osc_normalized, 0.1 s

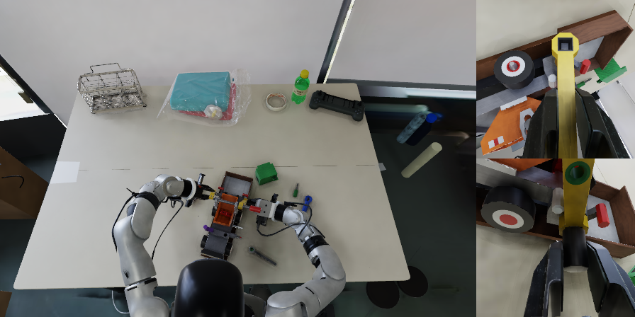R 343 -98 39, 45 77 -46, 88 -28 38, 18. L 364 34 85, 13 -66 -74, 87 -28 41, 14. Camera -5 -37 995, 48 -2 -88, -3 -100 1

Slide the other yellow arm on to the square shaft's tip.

[0.000, 0.000, 0.000, 0.000, 0.000, 0.000, 1.00, -0.008, -0.019, 0.002, -0.010, -0.007, -0.018, 0.37]
